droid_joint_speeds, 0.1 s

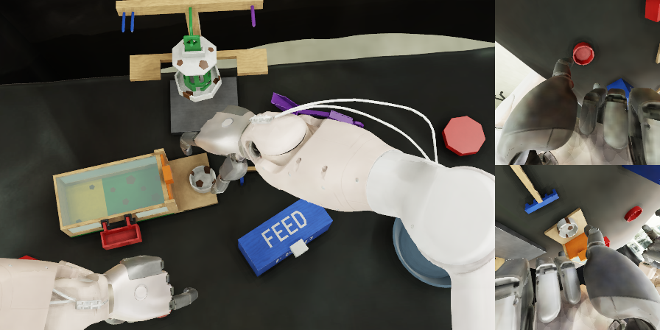R joints 97 -9 -50 65 -61 -10 5, 506 40 61, -12 24 -96, -89 -45 0, 71, tips -57 -57 202, -54 -142 201, -22 -78 97, -3 -80 91, 16 -86 80. L joints 124 -28 -83 116 -131 -38 -15, 292 142 68, 16 -6 -98, 28 -96 11, 72, tips -54 57 199, -53 142 199, -25 79 98, -3 80 93, 15 86 83. Camera 169 10 1055, 32 -4 -95, -12 -99 0

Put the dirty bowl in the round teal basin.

[0.00, 0.00, 0.00, 0.00, -0.01, 0.00, 0.00, 0.23, 0.000, 0.000, 0.000, 0.000, 0.000, 0.000, 0.000, 0.000, 0.000, 0.000, 0.000, 0.000, 0.000, 0.000, 0.000, -0.04, 0.15, 0.01, 0.19, -0.13, 0.50, -0.31, 0.25, 0.000, 0.000, 0.000, 0.000, 0.000, 0.000, 0.000, 0.000, 0.000, 0.000, 0.000, 0.000, 0.000, 0.000, 0.000]
